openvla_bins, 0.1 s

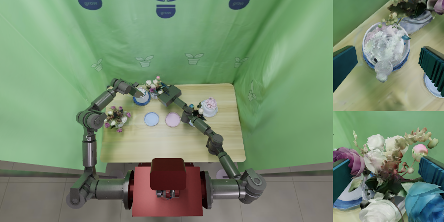R -59 -171 1250, -67 -54 51, 72 -63 28, 74. L -202 -138 1224, 25 4 97, 78 58 -23, 74. Camera 1246, 1 -37 -93

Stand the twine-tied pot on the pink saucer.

127 128 128 127 127 127 255 128 128 128 128 128 128 255
